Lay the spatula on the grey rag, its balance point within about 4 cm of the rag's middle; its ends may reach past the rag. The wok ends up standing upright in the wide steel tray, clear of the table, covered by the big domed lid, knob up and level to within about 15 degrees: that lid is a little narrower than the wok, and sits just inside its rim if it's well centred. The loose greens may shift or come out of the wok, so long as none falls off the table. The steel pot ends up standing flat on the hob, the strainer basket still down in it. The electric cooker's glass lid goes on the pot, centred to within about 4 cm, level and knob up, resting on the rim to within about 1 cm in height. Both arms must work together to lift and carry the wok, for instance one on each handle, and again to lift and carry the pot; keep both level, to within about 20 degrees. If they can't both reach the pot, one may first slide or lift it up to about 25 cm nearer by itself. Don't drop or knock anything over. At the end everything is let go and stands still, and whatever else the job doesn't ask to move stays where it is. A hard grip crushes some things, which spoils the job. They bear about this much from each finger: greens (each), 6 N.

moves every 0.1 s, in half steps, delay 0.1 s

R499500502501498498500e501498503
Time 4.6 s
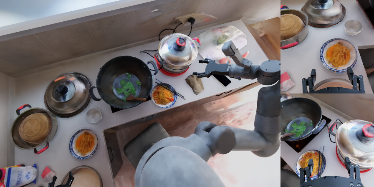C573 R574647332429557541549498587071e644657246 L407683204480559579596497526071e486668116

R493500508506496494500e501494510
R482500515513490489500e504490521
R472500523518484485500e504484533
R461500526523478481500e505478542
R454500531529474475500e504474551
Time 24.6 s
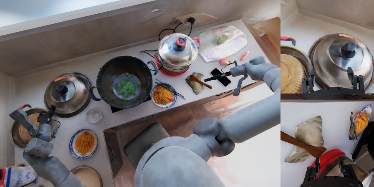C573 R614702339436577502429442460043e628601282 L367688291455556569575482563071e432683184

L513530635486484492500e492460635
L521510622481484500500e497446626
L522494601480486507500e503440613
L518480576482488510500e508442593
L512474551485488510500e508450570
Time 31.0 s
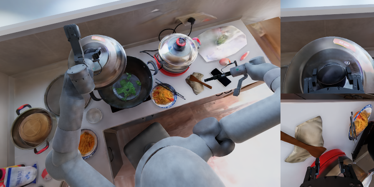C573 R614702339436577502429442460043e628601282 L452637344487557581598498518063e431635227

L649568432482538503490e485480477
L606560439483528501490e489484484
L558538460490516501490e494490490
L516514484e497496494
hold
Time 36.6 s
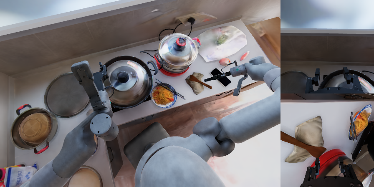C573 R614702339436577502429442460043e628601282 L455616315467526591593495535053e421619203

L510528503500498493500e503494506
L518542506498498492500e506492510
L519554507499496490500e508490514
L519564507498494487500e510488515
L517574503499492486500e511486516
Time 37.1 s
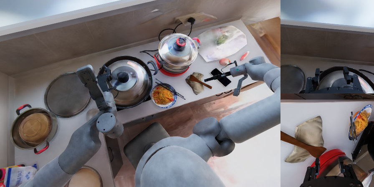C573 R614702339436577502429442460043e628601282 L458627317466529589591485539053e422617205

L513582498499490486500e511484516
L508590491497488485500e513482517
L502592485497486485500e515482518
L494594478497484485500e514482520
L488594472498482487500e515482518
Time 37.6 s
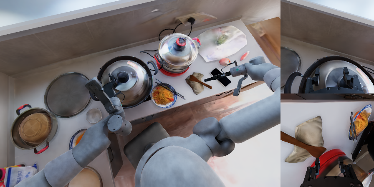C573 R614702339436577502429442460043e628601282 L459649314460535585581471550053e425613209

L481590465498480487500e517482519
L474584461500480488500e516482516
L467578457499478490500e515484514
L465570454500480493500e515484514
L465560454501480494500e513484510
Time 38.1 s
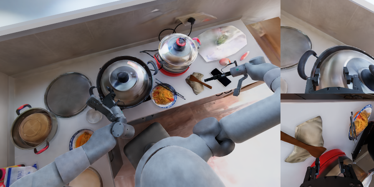C573 R614702339436577502429442460043e628601282 L451669304449540576566462564053e429610212

L464550455501482494500e511486509
L468540460502484497500e510488506
L470530464501486498500e509490505
L480522474501492498500e507492504
L489510484e503494502
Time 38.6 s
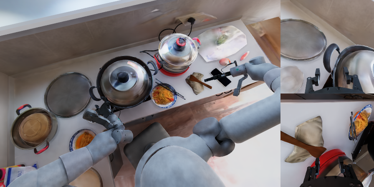C573 R614702339436577502429442460043e628601282 L443679294440541569555457572053e431607214

L497504494e503496502
hold
hold
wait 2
R489500503501500503500e500500500
R458500508505502512500e501502503
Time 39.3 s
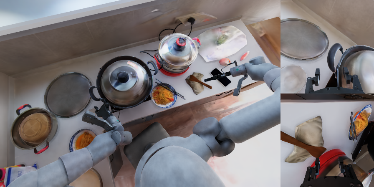C573 R613701339436577502429442460043e628601282 L443679294440540569555458572053e431606214

R415498515507502523500e501506505
R379494517506504534500e501512510
R353486520503506541500e501516514
R339476517503510546500e500518516
R334464513499514548500e500518516
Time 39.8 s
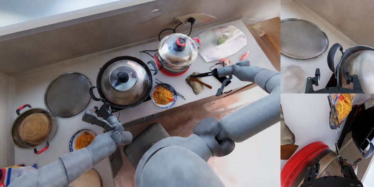C573 R582697346415552512448425460043e629604284 L443679294440540569555458572053e431606214

R340456508494516550500e500520516
R351450505492520549500e501522517
R369452502488520544500e501520514
R388454497482518538500e501520514
R408460494481518533500e500518512
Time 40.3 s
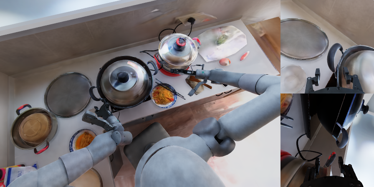C573 R546684349405515527478406474043e629609288 L443679294440540569555458572053e431606214

R428468492482514527500e501516510
R450480491486510520500e500514507
R471490494491506511500e500508504
R489498496e499502502
R497502498
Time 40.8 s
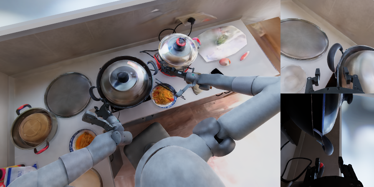C573 R535679348406504534491401485043e629612290 L443679294440540569555458572053e431606214

hold
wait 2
R487502502 L493504508
R476500505 L486508515500498500500
R471496506 L481514517
R472494509 L483516518
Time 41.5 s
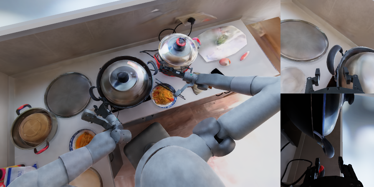C573 R531680349406505534490401486043e629614290 L441680296440540569555457572053e430608214

R475494506 L485514514
R475496506 L485514514e483532497
R474498508 L484514516e482534494
R473496510 L484516516
R477496512 L485512517
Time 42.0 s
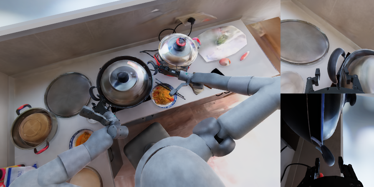C573 R525680350406505534490401486043e630618292 L437683301439540569554458573053e428613214

R481496509 L487510513
R487498506 L493508508
R495498504502500501460 L498504503498500499460
R499498502500500500460 L500502500498500499460e495512497
R501498503501500498469 L500502500500500500460
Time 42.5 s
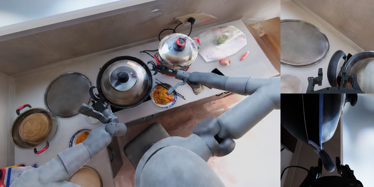C573 R521678351406502533492401485020e631622292 L435684303440540569555458572031e427616214

R503508502499500497480 L497502498501498498470
R503508502499500497480 L497502498501498498470
R503508502499500497480 L497502498500498500470
R503496502 L498490499
R503482502 L497476498
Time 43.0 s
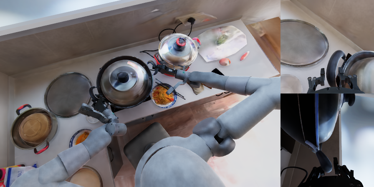C573 R522678351406503533492401486020e630620292 L435684303440540569554458573031e426616213

R503460502 L497454498
R501440505 L495434504
R501448510506502501490 L493444508506500501490
R499468509506502501490 L493466508506500501490
R500484507e506504494 L494482506
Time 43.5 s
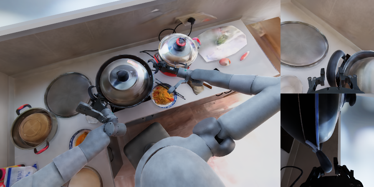C573 R522672350406506533489401488020e630615290 L436678302440543568554459574031e426613210

R502484508e506506494 L495480509506498501490
R502484508 L493480508506498501490
R500484507 L493480508506498501490
R499484509 L493480508506498501490
R499484509 L493480508506498501490
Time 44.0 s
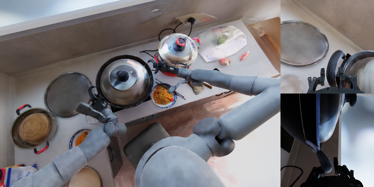C573 R522672350406506533489401488020e631615289 L436678302440543568554459574031e426613210

R500484507 L493480508506500501490
R502484508 L493480508506500501490
R502484508 L493480508506498501490
R500484507 L493480508506498501490
R499484509 L493480508506498501490
R499482509 L493480508506500501490
R499482509 L493480508506500501490
R502482508 L493480508506498501490
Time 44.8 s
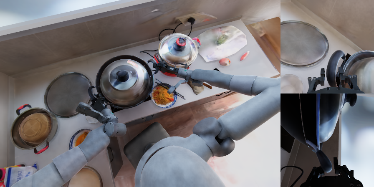C573 R522672350406506533489401488020e631615289 L436678302440543568554459573031e426613210

R502484508 L493482508
R502484508 L493482508
R500482507 L493480508506500501490
R500482507 L493480508506500501490
R490480506 L482478508
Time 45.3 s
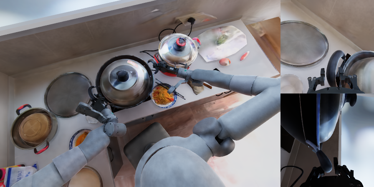C573 R522673350406506533489401488020e631616289 L436678302440543568554459573031e425613209

R481478505505502503490 L470478508
R472476504505502503490 L463476508
R473476503504502505490 L463476508505500503490
R473476503504502505490 L463476508
R471476502 L461476507
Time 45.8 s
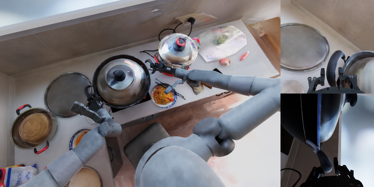C573 R517672350406507534488401488021e631618290 L430677302441543569555459573031e423614205

R471474502504502505490 L461476507506500501490e484518465
R480474502 L469478505e485518470
R480476502504502505490 L471480506
R476478502505504503490 L465478507
R471478502505502503490 L460478509506500501490
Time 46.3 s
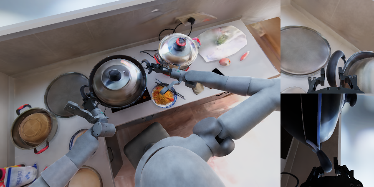C573 R511671349407507536488401488021e631623292 L424677302442543569556459572031e420618198

R469478501 L461478507
R470478499504502505490 L459478506
R470478499504502505490 L459478506505500503490e488524470
R470480499 L459478506e489528468
R476476502504502505490 L465478507506500501490
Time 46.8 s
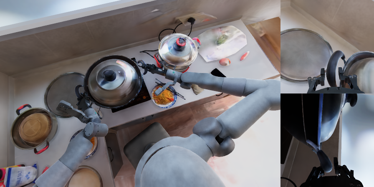C573 R505671348407507537488401488021e631629293 L417677303443543570557459571031e419620192

R476476502504502505490 L465476507506500501490
R472476500504502505490 L462476505506500501490
R470476499504502505490 L459476506507500504490
R470476499506502506490 L459476506507498504490e494522478
R469476501506502506490 L459478506505498503490e494524478
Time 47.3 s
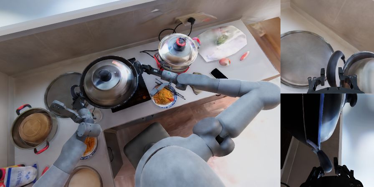C573 R498671347408507539487402488021e630638295 L409677303445543571558459570031e417624187

R470476499504502505490 L459478506506500501490
R470474499504502505490 L459474506508500502490
R475472499504500505490 L464474506507498504490
R475474499505500508490 L464474506507498504490
R470474499506502506490 L461474507505500503490
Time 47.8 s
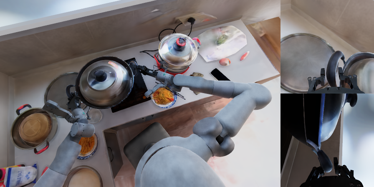C573 R492672346409508540487402489021e628646297 L403677303445543572559459570031e416627184

R469476498504502505490 L459476503
R470476499504500505490 L460476504507500504490e497518482
R470474499506500506490 L459474506507500504490e499520483
R470476499503502506490 L459476506505500503490
R472476497503502506490 L459474506505500503490
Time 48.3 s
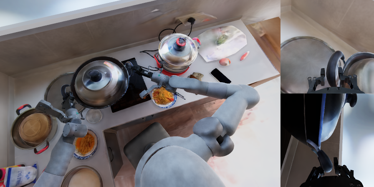C573 R485672345409508542486402489021e623656299 L395677304447544573560459569030e416630181

R475474499506502506490 L465474505507500504490
R475474499506502506490 L465474505507500504490
R472476500504502505490 L462476505505500503490
R470478499504500505490 L462476505
R470476499504500505490 L462476505505500503490
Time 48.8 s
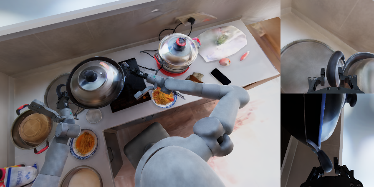C573 R478672345410508543486402489021e618663301 L388678304448544573561459568030e416631179

R470476499504502505490 L460476504507500504490e500514493
R470476499504502505490 L460476504507500504490e500516493
R470476499503502506490 L462474505505500503490
R477474500505502508490 L466472506505500503490
R477474500506502506490 L466474506505500503490
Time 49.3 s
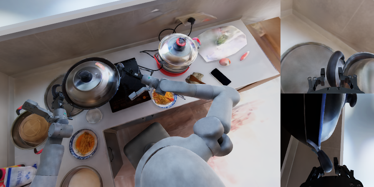C573 R472673343411508544486402489021e611669303 L381678305449543574562459567030e416632178

R472476500504500505490 L464476506505498503490
R469476501504500505490 L460476504505498503490
R470476499506502506490 L461476507507500504490
R470476499506502506490 L459476506507500504490
R470478499504502505490 L461476507
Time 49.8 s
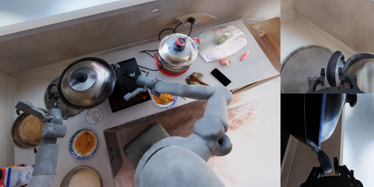C573 R465673343411507545486402489021e605673304 L374679305450543575562458566030e416633179

R471476502504502505490 L461476507
R477476500504500505490 L466476506e500512500
R476478502503500506490 L466476506505500503490e500514500
R472478500503500506490 L464478506
R469478501504502505490 L460478504
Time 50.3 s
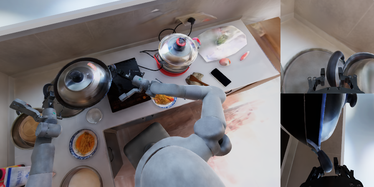C573 R459674342412508546486402490021e598676305 L367680306451543576563458565030e416635180

R471476502506502506490 L461478507
R471478502506500506490 L461476507504500505490
R471478502504500505490 L461478507
R469476501504502505490 L462478505
R476476502504502505490 L466480506
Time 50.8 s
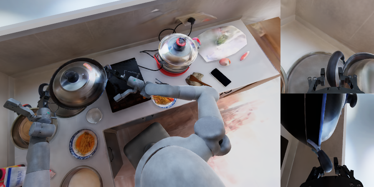C573 R452675342412508547486402489021e591679306 L360681307451543576564458565030e416636183

R475480504504500505490 L468482507
R474484505506500506490 L465484507
R471486506505500508490 L463486508505500503490
R471486506503500506490 L463488508
R471484506504500505490 L464490506
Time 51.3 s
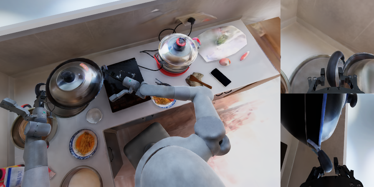C573 R446678343412508548486402490021e584680306 L353683308452543577564458564030e416637186

R471482506504500505490 L464488506
R473482507504500505490 L464488506
R478482506506500506490 L468486507
R476480505506500506490 L469486505
R471480502504500505490 L464486502e503514515
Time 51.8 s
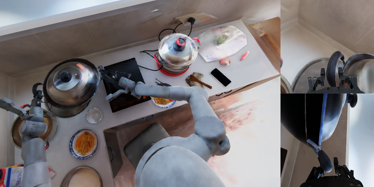C573 R440680344413508548486402489021e578682306 L347685309452542577564458564030e416639191

R469480501504500505490 L461486503502500504490e503514518
R469478501506502506490 L461486503
R471478502505502508490 L463484504
R471478502503500506490 L463484504
R471478502504500505490 L463486504
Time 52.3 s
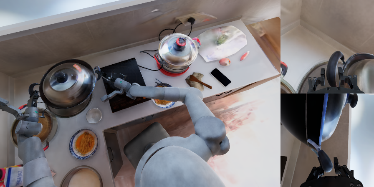C573 R433683344413508549485402490021e571683305 L340687310452543577565459563030e417642196

R474476501506500506490 L467484501
R479484497505500508490 L470492499503500502490
R480492495503502506490 L473500498
R481496493504502505490 L472506497
R481498493504502505490 L472508497
